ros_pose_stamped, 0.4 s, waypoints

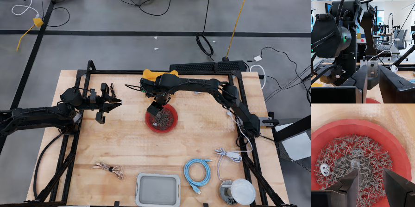R 113 -4 80, 2 9 -100, 85 -52 -3, 23. L 57 177 236, -1 -99 13, -100 1 1, 8. Camera -311 7 1015, 43 1 -91, 2 -100 0
right_pose: {position: {x: 0.1126, y: -0.0040, z: 0.0802}, orientation: {x: -0.872, y: -0.488, z: -0.031, w: 0.036}}
right_gripper: {position: 0.0226}
left_pose: {position: {x: 0.0570, y: 0.1767, z: 0.2358}, orientation: {x: 0.468, y: -0.466, z: 0.527, w: 0.535}}
left_gripper: {position: 0.0084}

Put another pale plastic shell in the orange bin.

right_pose: {position: {x: 0.0847, y: -0.0010, z: 0.0272}, orientation: {x: -0.869, y: -0.495, z: 0.002, w: 0.002}}
right_gripper: {position: 0.0224}
left_pose: {position: {x: 0.0570, y: 0.1766, z: 0.2358}, orientation: {x: 0.468, y: -0.466, z: 0.527, w: 0.535}}
left_gripper: {position: 0.0000}
